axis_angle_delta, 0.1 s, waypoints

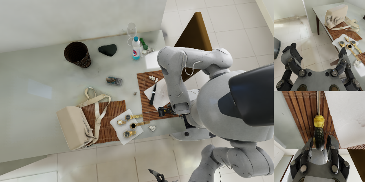R 182 -48 22, 0 0 -100, 1 -100 0, 44. L 456 339 248, 93 -26 -27, -27 -96 -1, 121. Camera 459 14 1021, -2 -24 -97, -99 13 -1

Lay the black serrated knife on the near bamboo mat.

right position: 0.9 -1.1 6.0; rotation: -0.38 0.48 -0.79 0.1; gripper: 4.6
